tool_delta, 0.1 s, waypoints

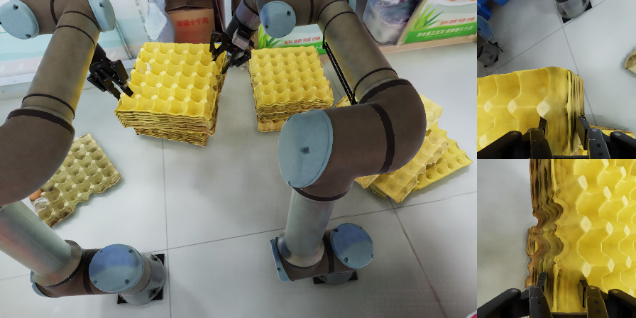R -70 631 708, -51 86 -7, -86 -50 13, 40. L -361 643 599, 45 84 -32, -86 50 11, 40. Camera 962, -1 87 50, 100 1 0

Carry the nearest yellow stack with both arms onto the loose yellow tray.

R479507513500501498460 L480517497500499498461
